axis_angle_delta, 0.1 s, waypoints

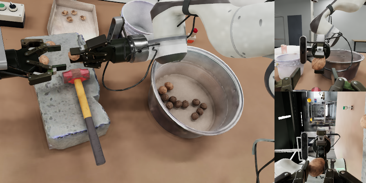R 454 -13 246, -23 97 1, 3 2 -100, 34. L 450 23 238, 24 -97 0, -97 -24 0, 66. Camera -18 11 847, 49 -28 -83, -12 -96 25

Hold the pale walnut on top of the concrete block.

right position: 0.0 2.0 -0.6; rotation: -0.45 0.89 0.03 2.2; gripper: 0.0
left position: 0.1 0.1 0.0; rotation: 0.89 -0.26 -0.38 0.4; gripper: 6.6
